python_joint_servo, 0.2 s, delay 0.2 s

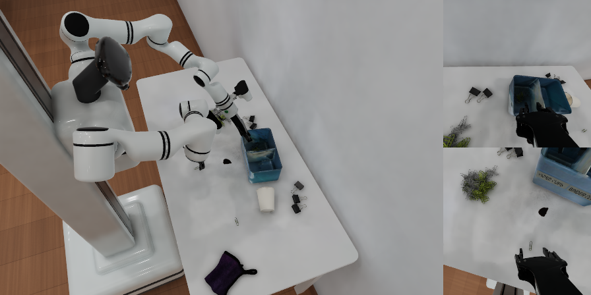R joints 75 108 -154 -71 72 66 66, 262 -16 50, -1 5 -100, 31 -95 -5, 62. L joints -72 -100 150 55 -67 -37 -55, 488 -14 113, 41 -33 -85, -21 -94 27, 28. Camera 129 -678 1088, 20 54 -82, 94 -34 0
right.servo_j([1.302, 1.889, -2.685, -1.242, 1.256, 1.158, 1.152])
right.gripper.move(0.062)
left.servo_j([-1.264, -1.750, 2.625, 0.952, -1.162, -0.641, -0.952])
left.gripper.move(0.028)

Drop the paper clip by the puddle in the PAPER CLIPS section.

right.servo_j([1.222, 1.717, -2.714, -1.382, 1.288, 1.141, 0.895])
left.servo_j([-1.226, -1.656, 2.620, 1.186, -1.159, -0.758, -1.124])
left.gripper.move(0.027)
